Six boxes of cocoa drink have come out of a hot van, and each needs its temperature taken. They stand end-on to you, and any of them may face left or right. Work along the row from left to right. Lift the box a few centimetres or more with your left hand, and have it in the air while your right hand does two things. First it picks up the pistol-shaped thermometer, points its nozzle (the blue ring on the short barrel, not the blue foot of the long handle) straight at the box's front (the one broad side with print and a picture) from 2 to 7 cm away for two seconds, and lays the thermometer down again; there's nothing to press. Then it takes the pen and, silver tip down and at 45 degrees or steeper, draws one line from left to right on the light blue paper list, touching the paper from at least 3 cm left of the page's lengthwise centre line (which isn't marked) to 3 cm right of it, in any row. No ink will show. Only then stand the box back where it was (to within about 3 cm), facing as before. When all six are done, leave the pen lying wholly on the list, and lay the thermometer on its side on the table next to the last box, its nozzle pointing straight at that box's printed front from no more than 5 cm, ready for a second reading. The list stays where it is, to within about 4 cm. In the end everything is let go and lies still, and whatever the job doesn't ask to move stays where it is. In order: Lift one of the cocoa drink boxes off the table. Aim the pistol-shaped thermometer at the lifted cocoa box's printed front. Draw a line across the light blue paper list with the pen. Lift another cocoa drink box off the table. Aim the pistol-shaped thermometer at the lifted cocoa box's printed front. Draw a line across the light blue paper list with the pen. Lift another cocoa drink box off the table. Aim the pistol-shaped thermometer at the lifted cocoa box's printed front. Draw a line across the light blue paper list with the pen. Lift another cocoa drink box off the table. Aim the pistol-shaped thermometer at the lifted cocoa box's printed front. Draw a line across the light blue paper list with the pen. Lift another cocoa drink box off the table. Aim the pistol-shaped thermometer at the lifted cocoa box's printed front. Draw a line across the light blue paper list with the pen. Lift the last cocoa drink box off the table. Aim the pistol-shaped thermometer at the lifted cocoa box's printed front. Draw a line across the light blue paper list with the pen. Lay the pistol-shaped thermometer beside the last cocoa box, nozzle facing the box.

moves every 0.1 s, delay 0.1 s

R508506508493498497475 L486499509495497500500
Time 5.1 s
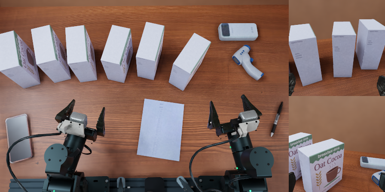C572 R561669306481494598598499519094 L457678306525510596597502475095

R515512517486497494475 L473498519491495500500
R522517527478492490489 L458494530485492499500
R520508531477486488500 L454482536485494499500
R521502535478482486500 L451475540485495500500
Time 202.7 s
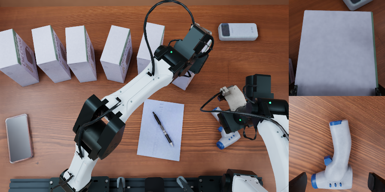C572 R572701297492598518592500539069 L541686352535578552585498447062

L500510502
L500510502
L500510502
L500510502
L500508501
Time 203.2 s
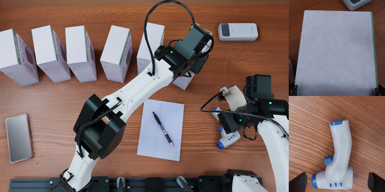C572 R571701297492598518592500540069 L541687352535578552584498446062

L499504501
hold
hold
hold
R501513503 L500500501500500500534
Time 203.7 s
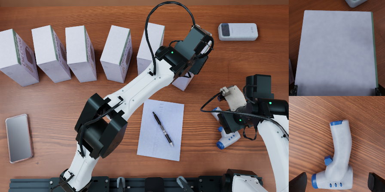C572 R571701297492598518592500540069 L541688352534579551584499445062

R502527506500501500500 L500500501500500500534
R502540505497502500500 L499500501500500500526
R501547501494502500500
R500545497494502500500 L497486496
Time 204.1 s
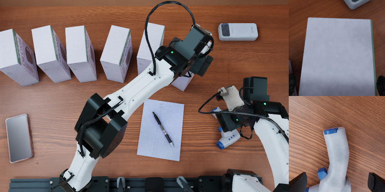C572 R572709300492597521592499539069 L541688352535578552584499445094

R500540495494502500500 L495472492
R500535494494502500500 L493452490
R500533493495502500500 L493432491503499497500
R500523494496502500460 L483431489505498496500
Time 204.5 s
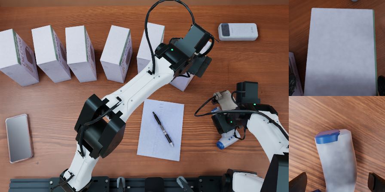C572 R572722300492598518592500539069 L539685350531582548584500446094

R500513494496502500460 L472438487505496495500
R500505495496502500460 L452454484504493496500
R501504495496502500465 L436474481501491499500
R501504496496502500465 L429486480499490500500
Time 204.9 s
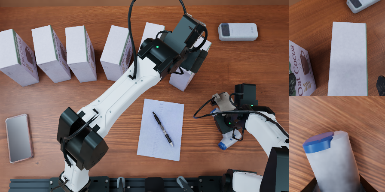C572 R572725300492598518592501539035 L529668346533578553586499448094

R501504496497502500465 L430488479499490500500
R501485499498502500490 L432487478500490500500
R501466501 L433485478500491499500
R503447514502504499490 L433492477498492500500
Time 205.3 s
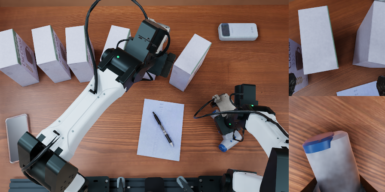C572 R572724295491599511592504539035 L505665341526579556592499460094

R505435536510507498490 L432500475496493501500
R508448547510517498490 L435507473493494502500
R510466550508526498490 L438509473492495502500
R512484552504536498490 L451509477493497501500
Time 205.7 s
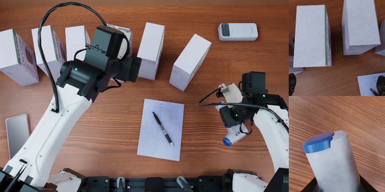C572 R572708303492598517595503532035 L480664335517580557596500472094

R513494553501542499490 L463510480493499500500
R514497557501546498490 L482508484495501499500
R513497559502547498490 L495506488496502499500
R512496560503547498490 L502498491499503499500
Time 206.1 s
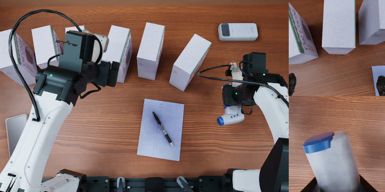C572 R576707317499599517600502494035 L467666331514583554597499476094

R513496560503548498490 L502492493501502499500
R512498556503546498490 L502487494503501499500
R511500552502544498490 L502483494505501499500
R507508541502535498490 L503480495506501498500
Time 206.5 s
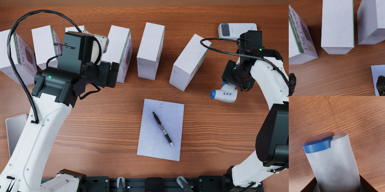C572 R580708334507598516588502452035 L467665331515582555597499475094

R503514533502527497490 L503479497506500498500
R499520522501518497490 L503484497504500499500
R497522520502511497490 L503487498503500499500
R496523517503507497490 L502488498
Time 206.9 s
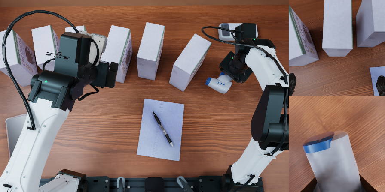C572 R581714341511599513574501432035 L467662330516580558597499475094

R496524514502504497490 L502488498
R497519507500503497490 L503488498
R498515500498502497490 L503488498
R499510499498502497490 L503488498
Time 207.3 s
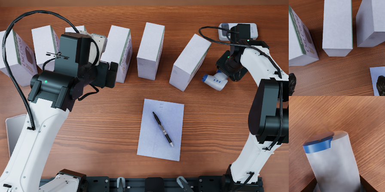C572 R580719346511598516571504430035 L467662330516580558597499475094

R499508500498502497490 L503488498
R499507500498502497490 L503488498
R499507501498502497490 L503488498
R499507501498501497490 L502490498
